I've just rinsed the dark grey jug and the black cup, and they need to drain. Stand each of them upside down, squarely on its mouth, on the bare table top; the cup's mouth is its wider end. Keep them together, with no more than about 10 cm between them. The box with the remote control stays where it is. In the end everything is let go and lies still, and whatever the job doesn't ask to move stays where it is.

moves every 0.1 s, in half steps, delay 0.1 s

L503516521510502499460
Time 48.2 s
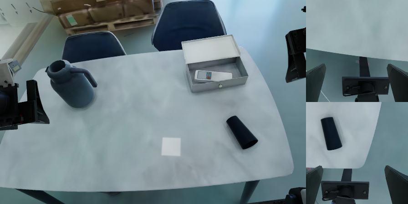C556 R583604329493590544599501514087 L406604312496591541599499512087

L506530545520504499460
L511542555527506499467
L518538555533508498490
L526526544529510496494
L528526545529510496500
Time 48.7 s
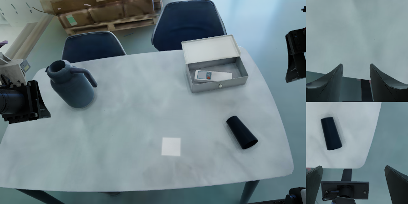C556 R583604329493590544599501514087 L405613324494584554599500511038

L528530552532510495500
L527530547529510496500
L527532547528512494500
L527532554531512497500
L527528547529512496500
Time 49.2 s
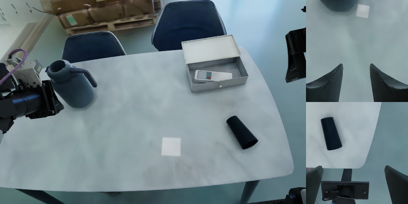C556 R583604329493590544599501514087 L406622337497570571600498506038

L528532545528512494500
L528532552531512497500
L527532549527512496500
L527546549522512496500
L525556556523512494500
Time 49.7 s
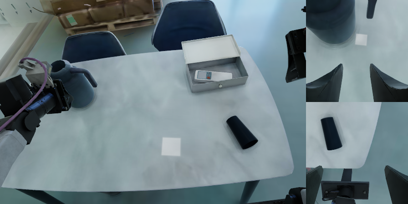C556 R583604329493590544599501514087 L408628349500551586600498501038

L525556548521512494500
L525554541515512496500
L525542538515512496500
L523536534514510497500
L522534524509510497500
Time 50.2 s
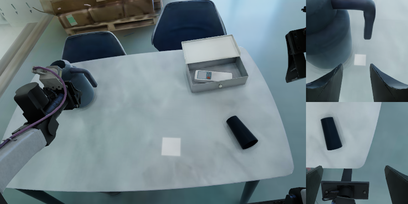C556 R583604329493590544599501514087 L410636361504535594600499496038

L521528516507508497500
L518520512507508497500
L518516512507508497500
L518518512504508498500
L518518512504508498500
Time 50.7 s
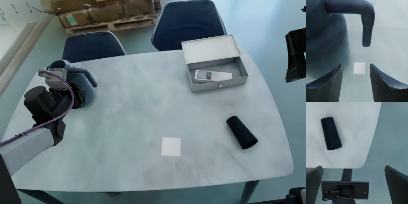C556 R583604329493590544599501514087 L411640365506529596600498494038

L518516512506508499500
L517516511507508497500
L517516507504506498500
L516514501499506497500
L516508498
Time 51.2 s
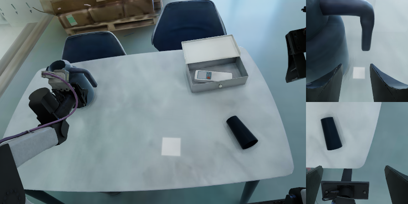C556 R583604329493590544599501514087 L411642367507525597600498493038

L513504499
L513504499
L513504499
L513504499
L508504498
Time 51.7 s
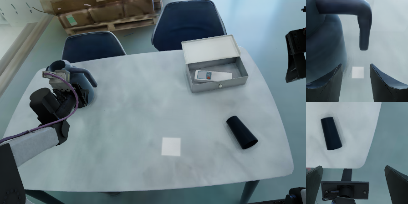C556 R583604329493590544599501514087 L412642367509525596600498492038

L504502501
hold
hold
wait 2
L505496518
L512494537502498501500
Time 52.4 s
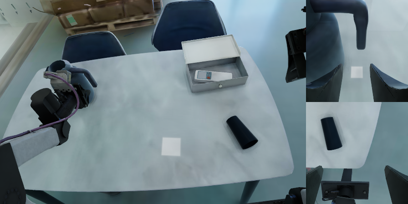C556 R583604329493590544599501514087 L413643367510526596599497490038

L512486554
L507472562506492502500
L496468553506490502500
L491474542503492502500
L488480535502492501500
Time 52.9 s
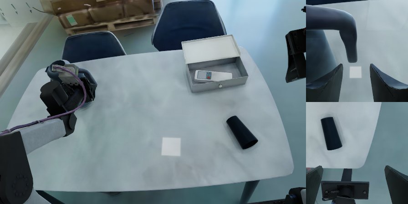C556 R583604329493590544599501514087 L418644375511526596599497489038

L488480535503494502500
L491480535504494501500
L492480533504494501500
L492480526503494502500
L492478526503496502500
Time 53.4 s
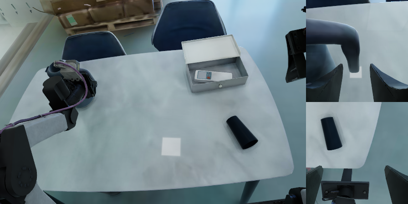C556 R583604329493590544599501514087 L418644379510527596599497490038

L491478528503496502500
L492478526503496502500
L492480526504496501500
L494480527504496501500
L493480524504496501500
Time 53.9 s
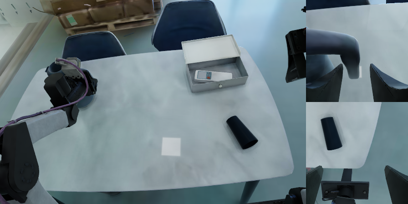C556 R583604329493590544599501514087 L418644382511527596599497490038

L492478519505496503500
L492478516503494502500
L490478515503494502500
L490478515503496502500
L489480512503496502500
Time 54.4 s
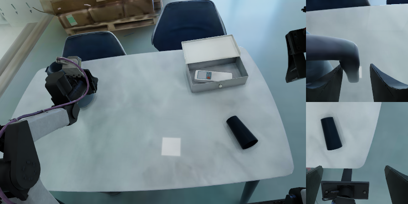C556 R583604329493590544599501514087 L418644384510527596599497490038

L492482509504496501500
L492490504
L495496504
L496496502
hold
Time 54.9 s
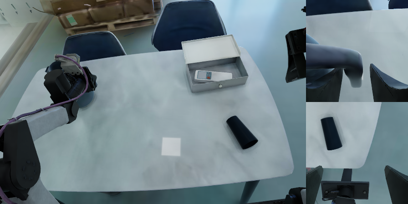C556 R583604329493590544599501514087 L417642385509525596600497492038

hold
hold
L498500499500500500462
L500500500500500500462
L500500500500500500482
L500500500500500500481
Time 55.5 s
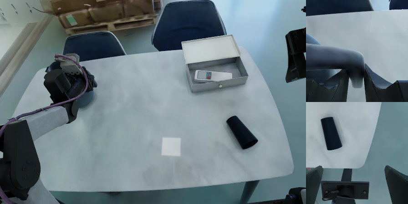C556 R583604329493590544599501514087 L417642385508525596600497493019

L500500500500500500481
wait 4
R473502501503504509460 L500476500
R443502503506506521460 L500452500
R418500503509510530475 L503428495502500497490
R405494502512512537500 L507402490507498493490
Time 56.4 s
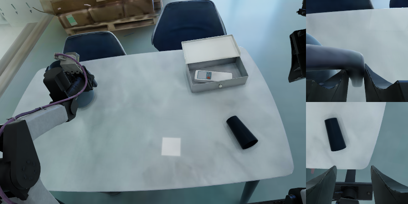C556 R579606330490589544599504513047 L417642385508529595600496493020

R413490497510514536500 L508388488511498491490
R411492496509516537500 L513366484519494482490
R407492498508516539500 L521346480526492472490
R433492496504512529500 L517352485527494477490
R443492495503512528500 L521352483529494478490
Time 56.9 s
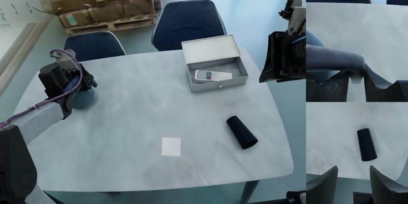C556 R562607331476583550597523508045 L417639382507534594599485497020

R433492499506514531500 L524348478529494478490
R445490497505510525500 L522358478530496484490
R435490493506510528500 L526348472532496481490
R436490498507512529500 L524350471531496482490
R450492495504508522500 L519356475531496490490
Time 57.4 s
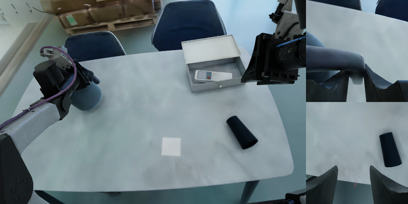C556 R551607332467577555593537504045 L420632380508532594595469503020

R446492495502512526500 L520352470533494486490
R461490498504510519500 L514360476535496495490
R445492497505510525500 L514352468535494487490
R462490499505510518500 L509358475535494495490
R457492495504510519500 L512352472536494493490
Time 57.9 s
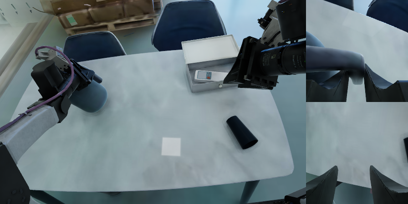C556 R540608332459571557587549502045 L423628377508531595589456507020

R475490498504510512500 L511358476536496497490
R455490499506510521500 L514356468537494491490
R467488502506510516500 L511360473537494496490
R451492498504512522500 L515356467538492490490
R468492501505510518500 L511358473538494494490
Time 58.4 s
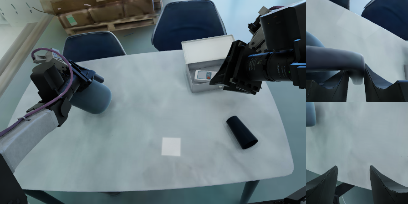C556 R531608332454565560582557500045 L425626374507530595584447511020

R460492499504510519500 L511356469540494491490
R478490500504510512500 L507358476539496495490
R457490500506510521500 L511360469539494488490
R440490503508514527500 L518362462539490481490
R432492500507514529500 L522362457539490478490
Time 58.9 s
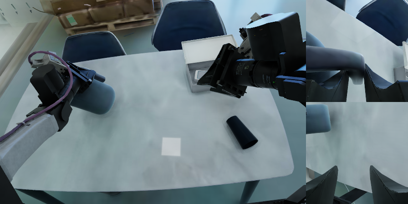C556 R522608333449558564575566499045 L427624371505527596578439513020

R431496499503516531500 L524364456538490472490
R429494505505520532500 L522366457540488469490
R433498506503518531500 L516370458540488469490
R431506509502520530500 L517376456539486466490
R428510510501520532500 L518380455539486463490
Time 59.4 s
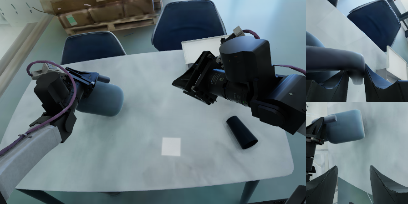C556 R506607333442542570559581501045 L431622365502523597565426516020

R431510509500518529500 L517382456538486465490
R433510510500520529500 L517382456539486463490
R430508511502520530500 L517382456538486461490
R434508509503518528500 L514382457538486461490
R436512510500518529500 L514384457539486459490
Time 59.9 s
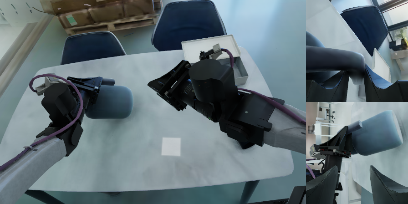C556 R488608333440526576541591501045 L436623359498521598549415519020

R432510512502520530500 L514386457539484456490
R436510510503518528500 L512388457539486456490
R438512509502518526500 L512390457538486453490
R445504511502516526500 L509388458538484453490
R450498510503514524500 L508388460537486455490
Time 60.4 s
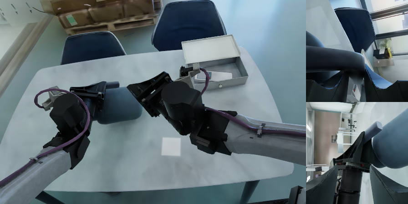C556 R473611334442512581523597502045 L440624353494518598531407519020

R462486510503512521500 L503386466538488461490
R466472508504512519500 L501388469538488461490
R468462508506510521500 L501390469538488461490
R469464506506508521500 L502392468536488461490
R474470507505506518500 L499394468534490463490
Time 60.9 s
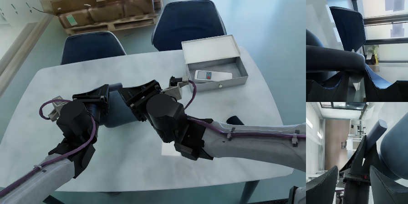C556 R466614335446507584514599501045 L443624350490516598517403518019

R475472505504506515500 L500392471536490464490
R481470504504504512500 L501394469536492464490
R486468503503504509500 L501396469534490463490
R491466503503502509500 L501396469536490461490
R491468503503502509500 L495392475535492466490
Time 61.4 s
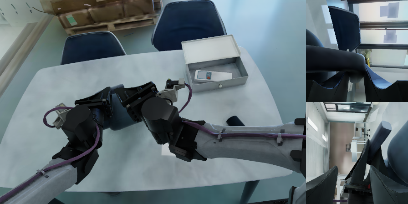C556 R463614336447504585511599502045 L445624347487515598508402517019

R490470501503502509500 L490394479534494470490
R490470501503502509500 L488394482534494475490
R493476500503502507500 L489396483533496476490
R497486501 L492396483533496476490
R499496502 L492396483533498476490
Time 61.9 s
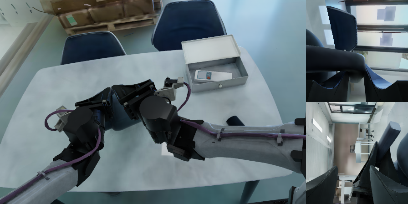C556 R462610336448501585507600503045 L445624346485515598504401515019

L494404484531498480490
L496430488523500484490
L500460493511500491490
L503486499
L504494501
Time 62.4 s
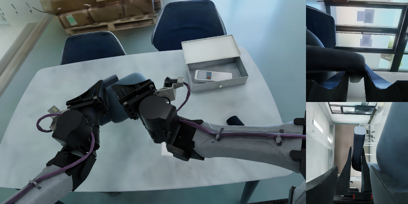C556 R462610336448501586507600503045 L444612344484503599494400502019

L502490501
L502490501
L502490501
R496502507498494503500 L502490501
R491504513494488508500 L502490501
R488506521492484512500 L502490501
R487510523491482511500 L502490501
R489508527489482512500 L502488501
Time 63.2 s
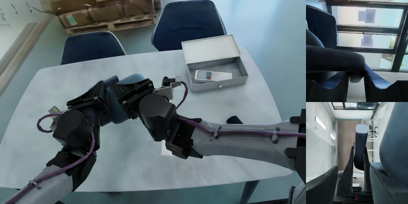C556 R460611337445501583503600501045 L444613344484504599494400503019

R486506524491480513500 L502490501
R485506526493482510500 L501490503
R483508525493486507500 L501492503
R486504524495490504500 L500494500
R487502523498494503500
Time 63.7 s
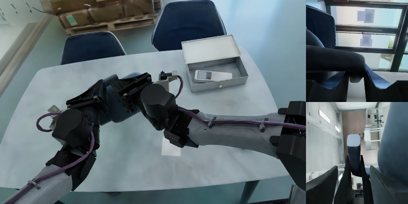C556 R457612342438500578496600497045 L444612344484503599494400502019

R492504523
R493510524
R498508521
R498508521
R497508522
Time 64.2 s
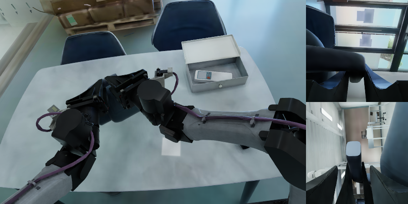C556 R455611345437499577494600497045 L444611344484503599494400502019

R498510521
R499514523
R499512523
R498512521
R502512516
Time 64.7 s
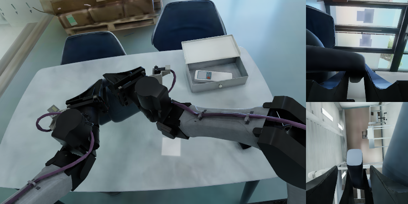C556 R453611348437499577494600497045 L444611344484502599494400501019

R505512511
R505512511
R505512511
R506508509
R502506504
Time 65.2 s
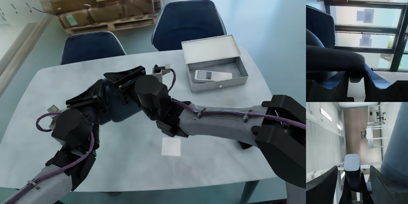C556 R453612349437500577495600496045 L444611344484502599494400501019

hold
hold
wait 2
R498502503
R498500506
R498500506500500500460
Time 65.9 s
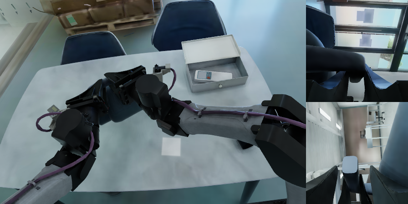C556 R453613349436501577495600495045 L444611344484502599494400501019

R499496504500500500460
R501496503500500500475
R501498503500500500481
R501498503500500500481
R501500503500500500481
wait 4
L502500501501500498523
L502500501501500498523
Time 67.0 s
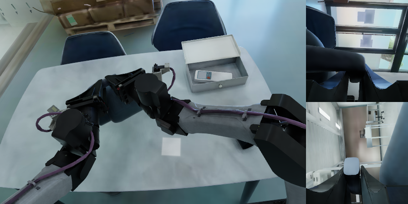C556 R453612350436501577495600495019 L444611344484503599494400502021

L502502501500500500518
R501496498 L503516502494502506500
R503494499 L503516502494502506500
R501494498 L503516502494502506500
R501494498 L503514502495502504500
R503492499 L503512502497502505500
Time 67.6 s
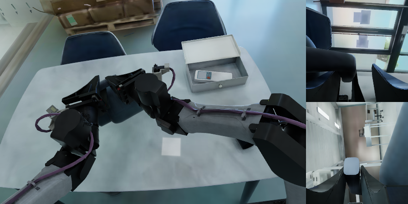C556 R453613350435502576496600494019 L444610344483501599492400499043

R503492499 L504510501
R503492499 L515510474
R503492499 L527510446
R503492499 L524510446
R503494499 L523510436
R501488498 L517538432489494505500
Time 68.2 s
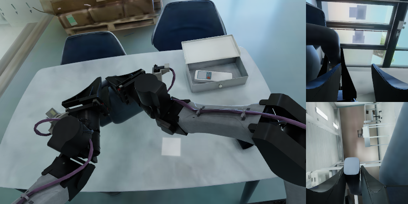C556 R453616350436504577499600494019 L448602337487494599489401493042

R503456495504500512490 L513584448477490513500
R506430492511496512490 L507602454472486517500
R507428490517494507490 L506610456471486522500
R510436485525492495490 L498606470473486523500
R516440484532490485490 L489604491474484524500
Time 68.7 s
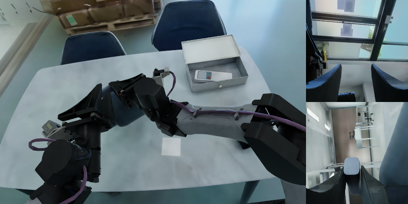C556 R453622351436507577505600495019 L454596323491490599482402489042

R519442482536488478490 L488610507472486527500
R523438480539486473490 L493614510471488529500
R524432478545484472490 L496612509472492527500
R523428477546484471490 L498610511472492527500
R522430474547482469490 L500592507477494523500
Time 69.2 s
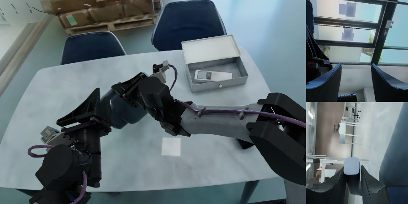C556 R455623350433508574524596511019 L453599322487493599484402491042

R522436474547482469490 L499562504484496516500
R522446474547482466490 L499534502491498511500
R521454476548482465490 L499516502496498507500
R523464477549484463490 L500508500
R523468477550484461490 L500506500
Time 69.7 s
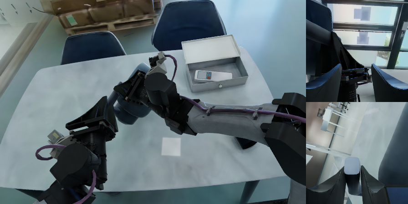C556 R457621347428508569541584534019 L453609323484501599493400500042

R523474477550484461490
R523474477550482461490
R524480478553482461490
R525486481553482461490
R524488482556484460490
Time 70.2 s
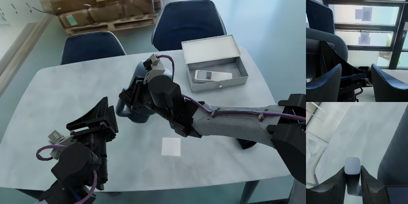C556 R460627344423513563555564554019 L453609323484501599494400500042

R524488485556484460490
R524486485557484461490
R523484484559482462490
R520488484560482461490
R520492484559482458490
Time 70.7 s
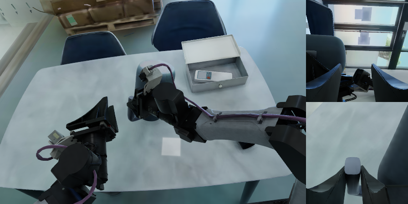C556 R464636341422519559561537570019 L453609323484501599494400500041

R517494485557482461490
R515492488553484468490
R511486491548486472490
R508486491541488479490
R504486491534490485490
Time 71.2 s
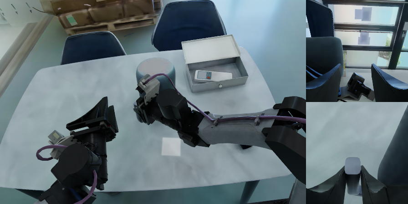C556 R467642340422523558561512578019 L453609323484501599494400500041

R501488491528490487490
R498494492525490488490
R498498492522490488490
R498504492522492488490
R497508493521492487490
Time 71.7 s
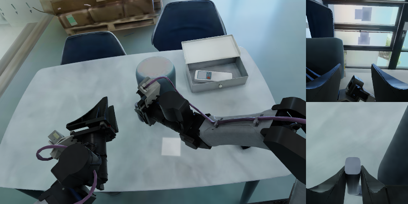C556 R468642340421520558560507580019 L453609323484501599494400500041

R497508493519492486490
R497508493519492486490
R497508493519492486490
R497508493519492486490
R496508495517492485490
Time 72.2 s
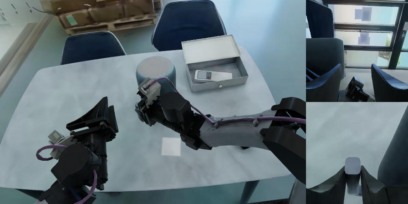C556 R468642340421519558560506580019 L453609323484501599494400500041

R496506495516494487490
R498504496514496490490
R498502499510496492490
R502500501509498494490
R502500504
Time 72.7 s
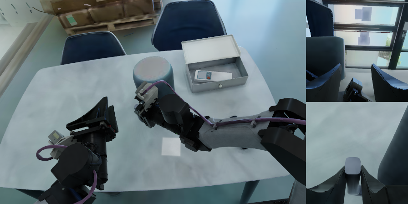C556 R467643338420520556557498582019 L453609323484501599494400500041

R502500504
hold
hold
hold
R504510498502502504490
R506522492508502506490
